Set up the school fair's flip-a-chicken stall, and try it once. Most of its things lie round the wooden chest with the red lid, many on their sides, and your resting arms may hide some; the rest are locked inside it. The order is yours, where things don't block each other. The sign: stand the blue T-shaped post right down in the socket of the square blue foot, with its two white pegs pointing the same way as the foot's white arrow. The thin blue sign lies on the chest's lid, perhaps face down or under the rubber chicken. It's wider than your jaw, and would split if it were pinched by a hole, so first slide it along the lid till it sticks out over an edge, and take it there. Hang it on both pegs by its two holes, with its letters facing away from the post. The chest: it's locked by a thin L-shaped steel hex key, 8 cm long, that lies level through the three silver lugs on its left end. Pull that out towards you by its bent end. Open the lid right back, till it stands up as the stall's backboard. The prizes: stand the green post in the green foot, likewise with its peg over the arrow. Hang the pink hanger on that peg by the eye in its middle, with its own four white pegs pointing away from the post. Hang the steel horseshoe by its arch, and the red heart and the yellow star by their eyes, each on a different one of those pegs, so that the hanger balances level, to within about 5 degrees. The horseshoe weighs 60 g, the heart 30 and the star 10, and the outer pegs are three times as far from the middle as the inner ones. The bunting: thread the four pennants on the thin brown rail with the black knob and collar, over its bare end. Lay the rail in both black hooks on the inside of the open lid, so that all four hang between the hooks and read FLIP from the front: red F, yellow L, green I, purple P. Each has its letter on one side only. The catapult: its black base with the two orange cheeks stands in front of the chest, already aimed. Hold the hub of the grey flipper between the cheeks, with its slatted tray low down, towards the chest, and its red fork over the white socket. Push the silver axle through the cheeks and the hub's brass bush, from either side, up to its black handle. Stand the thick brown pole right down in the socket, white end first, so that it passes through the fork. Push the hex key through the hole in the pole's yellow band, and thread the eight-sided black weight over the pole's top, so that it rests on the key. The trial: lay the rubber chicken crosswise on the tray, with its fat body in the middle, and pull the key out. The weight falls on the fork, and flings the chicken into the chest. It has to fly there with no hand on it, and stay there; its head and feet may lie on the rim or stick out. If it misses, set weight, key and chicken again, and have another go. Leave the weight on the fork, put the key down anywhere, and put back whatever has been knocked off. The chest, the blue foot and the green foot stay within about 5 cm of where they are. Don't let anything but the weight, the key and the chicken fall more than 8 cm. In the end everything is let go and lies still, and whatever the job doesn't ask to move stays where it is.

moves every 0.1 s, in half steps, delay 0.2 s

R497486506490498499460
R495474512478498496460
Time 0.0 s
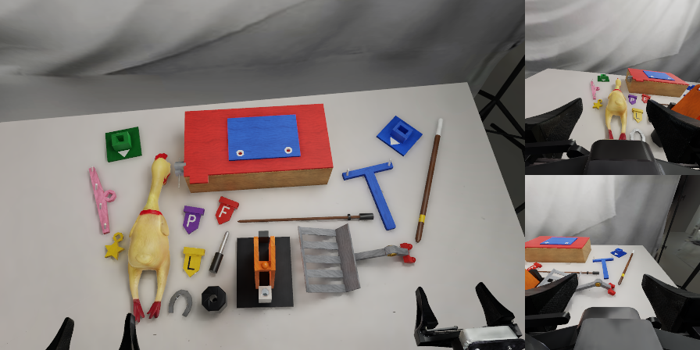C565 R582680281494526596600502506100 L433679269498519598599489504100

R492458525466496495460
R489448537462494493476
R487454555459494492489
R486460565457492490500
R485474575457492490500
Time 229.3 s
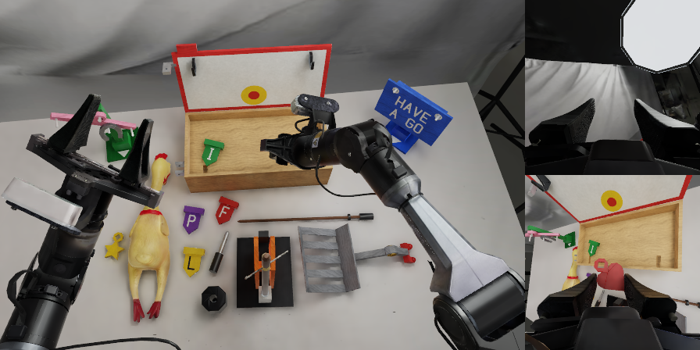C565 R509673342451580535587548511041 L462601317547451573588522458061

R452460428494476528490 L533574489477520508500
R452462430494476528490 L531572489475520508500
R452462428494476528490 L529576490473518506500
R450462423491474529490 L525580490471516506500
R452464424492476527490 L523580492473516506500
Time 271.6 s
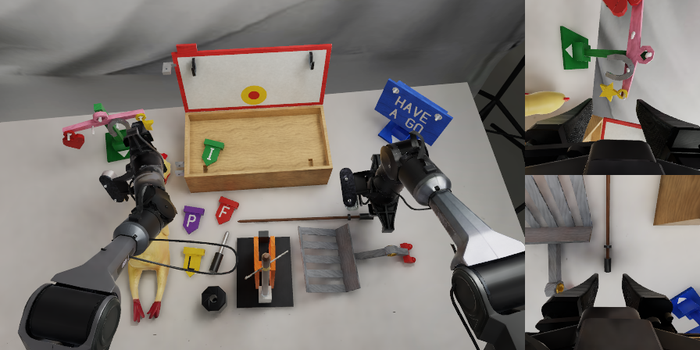C565 R561710330500600501498499600036 L436690364472531591485405528068

R499514490
R499510490
R499508488
R499508488
R499506488
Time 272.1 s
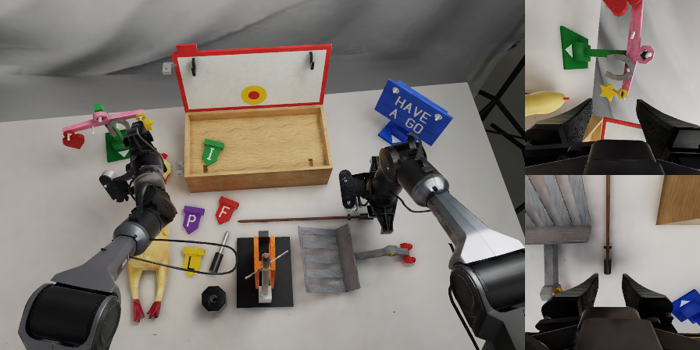C565 R561712330501600501498499600036 L436690364472531591486405528068

R499506490
R499506490
R499506490
R499506490
R499506490
R499506490
R501504492
R500502496
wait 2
L506486503496510502500
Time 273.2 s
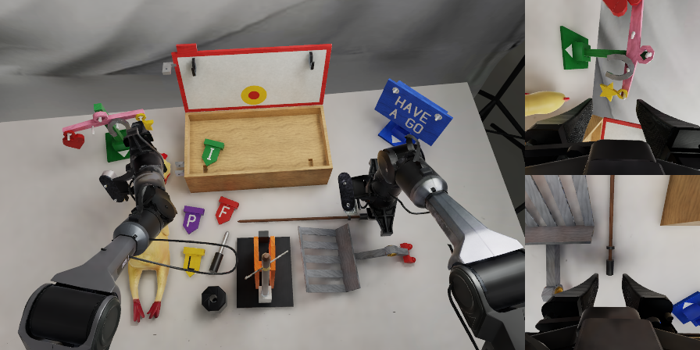C565 R561712329501600500497500600036 L436690364472531591486405528068

L512470503490520501500
L522460500482532504500
L524458496479540510500
L525464492477542516489
L525472488476542520489
L524484482476542524494
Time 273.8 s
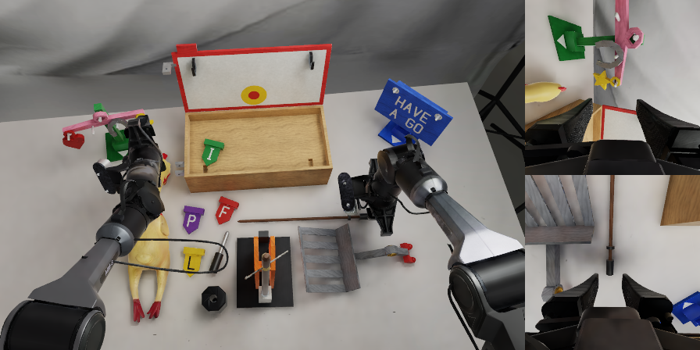C565 R561712329501600500497500600036 L441683363490539591495408539063

L522492480478540526500
L524498478478540526500
L524500478480540526500
L526504478482542527500
L526506476481542529500
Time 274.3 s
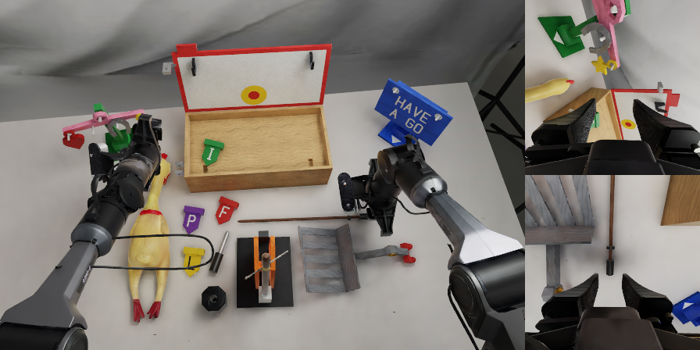C565 R561712329501600500497500600036 L446681359508553584522417550058

L524510474484542527500
L525512472482538525500
L521518472481540529500
L521522470481540529500
L517528469481540531500
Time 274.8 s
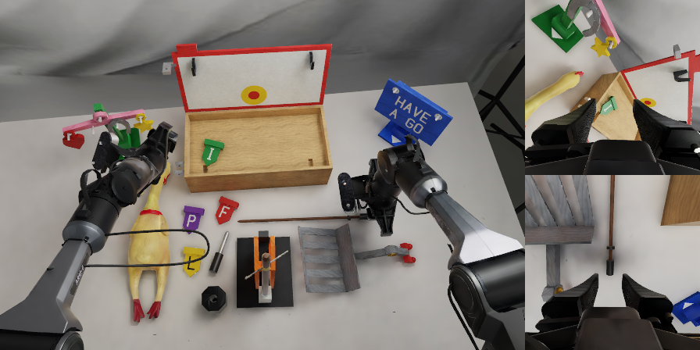C565 R561712329501600500497500600036 L452684353520566573551430550058

L515532467479538530500
L513536467477538530500
L513540465477538530500
L513542463477540530500
L511542463477540530500
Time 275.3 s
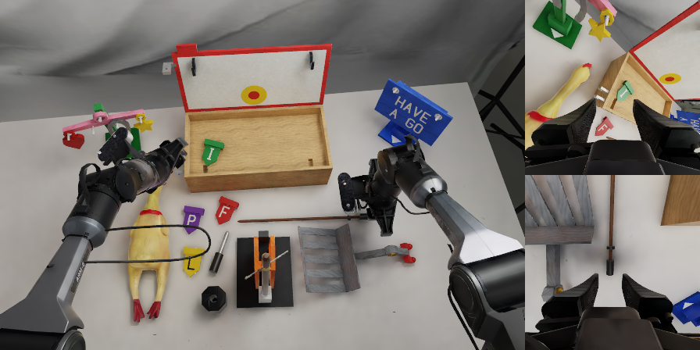C565 R561712329501600500497500600036 L454689346522578558576449541058

L511542463475538530500
L509542463475538528500
L509540461475538528500
L507540460475540528500
L507538460475540528500
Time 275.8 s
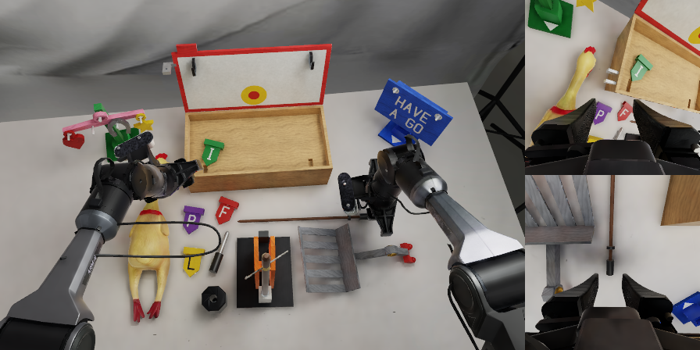C565 R561712329501600500497500600036 L457696339518590540593471524058

L507538460476540526500
L508538459474538526500
L508536459474538526500
L508538459474538524500
L507542460474538524500
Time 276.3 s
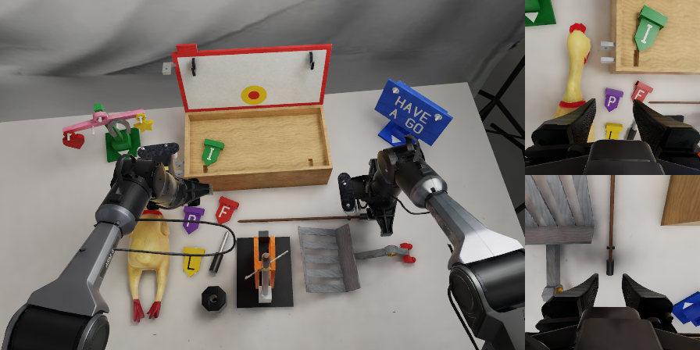C565 R561712329501600500497500600036 L459703331509597522600490500058

L506548474481528516500
L503552486487516509500
L501538494494506503500
L498524498
R500520500 L498514496
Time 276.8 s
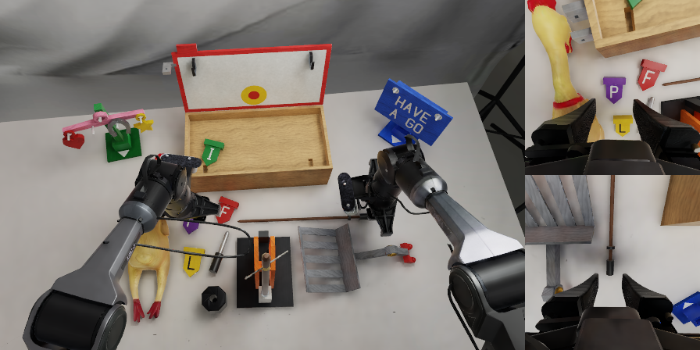C565 R561712329501600500497500600036 L460711327502599511599500484058

R500538500 L498510496
R498552502 L498510496
R498554504 L498510496
R498546504 L498510496
R498538504 L498510496
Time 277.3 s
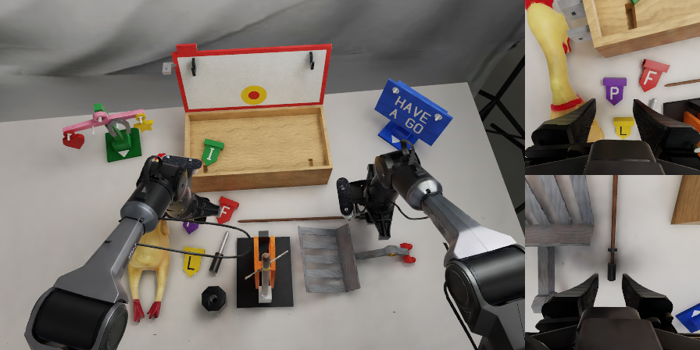C565 R561720328501600498497502600036 L460711327502599511599500484058

R500522504 L498510496
R500510504 L500508496
R500502504 L500506496
R500500504
R500500504502502500464
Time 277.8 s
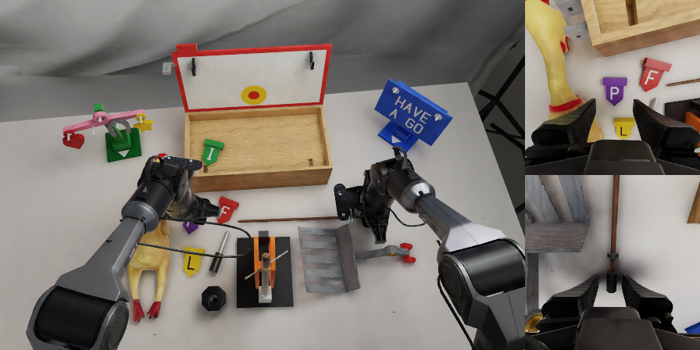C565 R561724328501600499497501600036 L460712326502599510599500483058

R500500502502502500464
R500500502500500500479
R500500502500500500486
R500500502500500500486
R500500502500500500486
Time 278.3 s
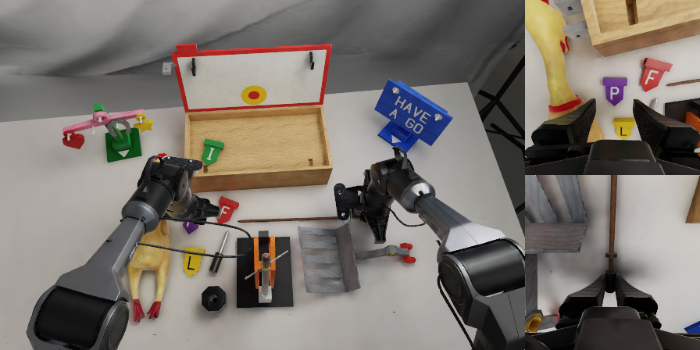C565 R561724328501600499497501600014 L460712326502599510599500483058

R500476502
R500452502
R500426498502504498490
R503404492504510498490
R504398482508520497490
R505400470510526495490
R505420470508524495490
R501428460510528495490
